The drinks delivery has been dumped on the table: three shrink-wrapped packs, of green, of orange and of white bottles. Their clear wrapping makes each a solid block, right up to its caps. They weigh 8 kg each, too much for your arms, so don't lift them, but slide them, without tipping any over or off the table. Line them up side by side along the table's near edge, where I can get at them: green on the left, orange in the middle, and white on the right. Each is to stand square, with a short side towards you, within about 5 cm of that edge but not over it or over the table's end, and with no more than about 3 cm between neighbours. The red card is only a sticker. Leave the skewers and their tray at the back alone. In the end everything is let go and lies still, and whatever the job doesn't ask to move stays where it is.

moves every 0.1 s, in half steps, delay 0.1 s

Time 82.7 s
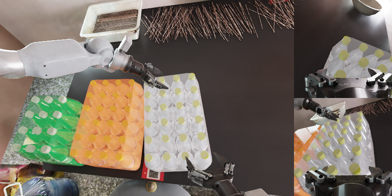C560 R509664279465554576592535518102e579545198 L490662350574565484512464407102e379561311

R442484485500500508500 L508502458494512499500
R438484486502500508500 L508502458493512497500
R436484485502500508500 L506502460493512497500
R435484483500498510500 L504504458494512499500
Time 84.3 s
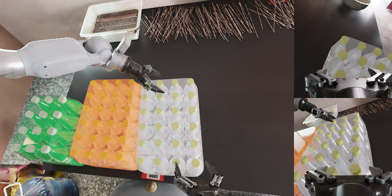C560 R502664274475555580594534506103e581553204 L487661346573564476501464407102e379562311

R455482499502490508500 L502508471494504501500
R455482499502490508500 L502508471494504501500
R455482499502490508500 L502508471494504501500
R455482499502492510500 L502508471494504501500
R455482499502492510500 L504508471494504501500
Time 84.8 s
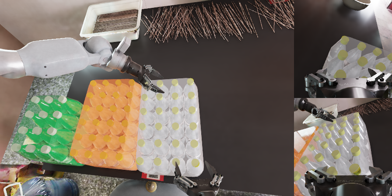C560 R502664274475555580594534506103e581553204 L487661346573565476501464407102e379562311

R455482499502492510500 L504508471494504501500
R455482499504490507500 L504508471494504501500
R455482499504490507500 L504508471494504501500
R478482501501494506500 L504500491496504501500
R500482500501498504500 L504492509500502498500
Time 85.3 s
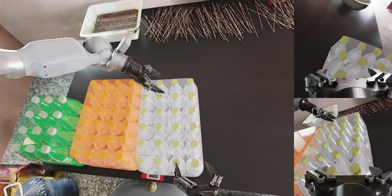C560 R501664274474555579594534506103e580552203 L487661346572565475501464407102e379562311

R521482502502500502500 L504486528502498498500
R539490502502504498500 L503480544506496499500
R560484506500502492500 L497456535
R565470509502496491500 L493434516
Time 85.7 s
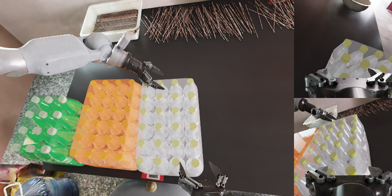C560 R506661274475555579594534506101e580547200 L488658349573564476501465406102e380561311

R570462512504494491500 L493422506
R543478510503496493500 L496456499
R545478509503496493500 L491456498e473484495
R555470509505492493500 L480446494e462476492
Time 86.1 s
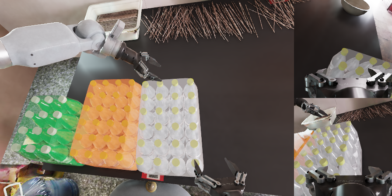C560 R517656275474555579595530510101e576534193 L486647350573565477501465406102e376553311

R576466511504492489500 L478424502
R547480509502496491500 L488454500
R545476509502496491500e477476460 L478464494
R553470508503492493500e471470451 L463456489
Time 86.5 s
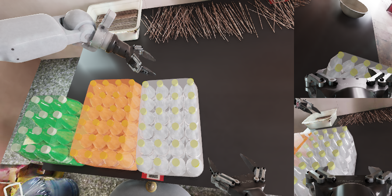C560 R527651276473555579596525515101e572525187 L483636349573564477501466406102e369547309

R576464511506494489500 L453438498
R549478508504498491500 L473466495
R544478507503496493500 L465478491
R553470508503492493500 L446476487
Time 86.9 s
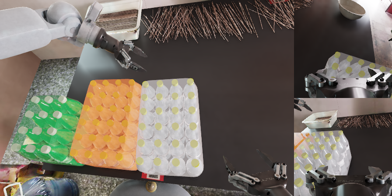C560 R537646277473555579596520520101e567520180 L476627348573564477501465406102e361542306

R576464511504494489500e474482464 L433464493
R549478508503496493500e482494471 L460480494
R547476509503496493500 L457492490
R555468509502494491500 L440498486
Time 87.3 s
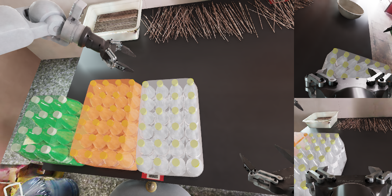C560 R547641278471555578596515524101e564518176 L466622346573564477501465406102e353538302

R576462511504494489500 L425494491
R546476507503496493500 L456496493e476486482
R521492504 L458498492e478488482
L442500487
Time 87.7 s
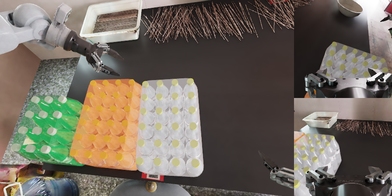C560 R557636279472555578596510528101e562516174 L455621344573564477501465406102e345536297

L425504491
L454502495
Re496506489 L456500493
Re495508487 L440500488
